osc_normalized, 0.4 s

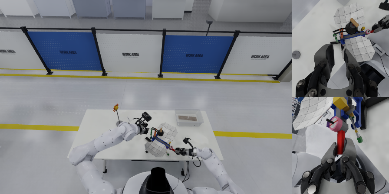R 395 -208 156, 18 92 -34, 60 -38 -71, 17. L 446 44 437, 53 -52 -67, -73 -68 -4, 21. Camera -101 44 1323, 70 2 -71, 3 -100 0

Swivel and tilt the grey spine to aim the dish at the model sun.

[0.029, -0.019, -0.003, -0.002, 0.000, 0.027, 0.97, 0.000, 0.000, 0.000, 0.000, 0.000, 0.000, 0.64]
